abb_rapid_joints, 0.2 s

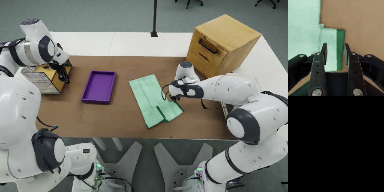R joints 24 1 -3 -135 2 133 -9, 457 -196 51, -2 -1 -100, 52 -86 0, 34. L joints 10 -26 -1 -121 -1 93 80, 395 473 340, 0 0 -100, -92 -38 0, 34. Camera -165 16 1008, 56 2 -83, 3 -100 -1
T_ROB_R: MoveAbsJ [23.9,1.1,-2.5,-135.2,1.7,133.3,-8.9], vmax, fine, tool0;
T_ROB_R: g_MoveTo 33.6;
T_ROB_L: MoveAbsJ [10.1,-26.4,-1.1,-121.0,-0.6,92.8,79.8], vmax, fine, tool0;
T_ROB_L: g_MoveTo 33.6;

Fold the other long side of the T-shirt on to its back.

T_ROB_R: MoveAbsJ [23.6,1.4,-2.8,-137.1,1.7,136.9,-9.7], vmax, fine, tool0;
T_ROB_R: g_MoveTo 33.5;
T_ROB_L: g_MoveTo 33.8;
